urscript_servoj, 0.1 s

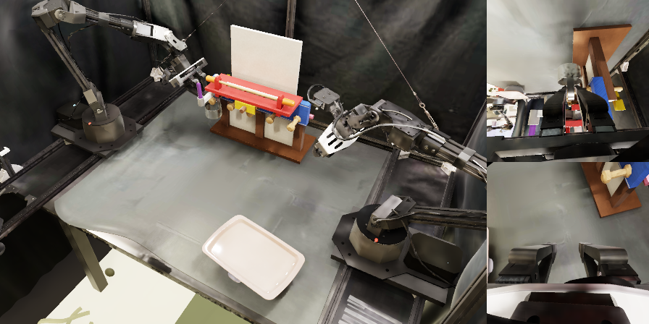R joints -18 -55 51 0 58 -1, 64 -266 214, 18 55 -82, 96 -28 2, 29. L joints 50 -16 40 -39 47 -107, 192 171 164, -1 -61 -79, 100 -1 0, 13. Camera -682 -461 855, 64 36 -68, 49 -87 0
servoj([-0.3091, -0.9563, 0.8984, 0.0023, 1.0100, -0.0234]) # right
rq_move(133) # right
servoj([0.8724, -0.2795, 0.6965, -0.6837, 0.8127, -1.8611]) # left
rq_move(200) # left

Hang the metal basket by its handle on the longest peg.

rq_move(131) # right
servoj([0.8923, -0.2648, 0.6789, -0.6891, 0.8276, -1.8446]) # left
rq_move(255) # left
